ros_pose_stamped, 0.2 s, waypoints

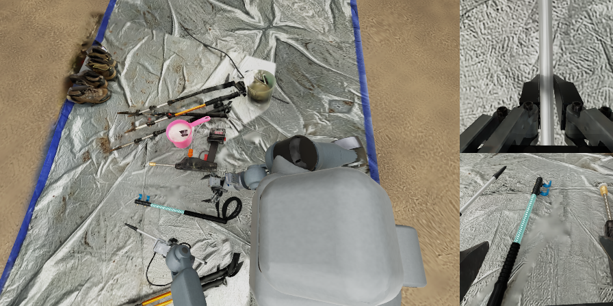R 298 -213 234, 81 10 -58, 13 -99 1, 101. L 459 34 67, 40 -14 -90, -34 -94 0, 13. Camera 147 25 1329, 3 -37 -93, -100 -7 0
right_pose: {position: {x: 0.2983, y: -0.2128, z: 0.2335}, orientation: {x: -0.887, y: -0.061, z: -0.457, w: 0.025}}
right_gripper: {position: 0.1014}
left_pose: {position: {x: 0.4595, y: 0.0344, z: 0.0666}, orientation: {x: 0.961, y: -0.170, z: 0.216, w: 0.036}}
left_gripper: {position: 0.0127}

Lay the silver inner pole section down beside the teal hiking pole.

left_pose: {position: {x: 0.4550, y: -0.0250, z: 0.0640}, orientation: {x: 0.968, y: -0.133, z: 0.213, w: 0.028}}
left_gripper: {position: 0.0001}
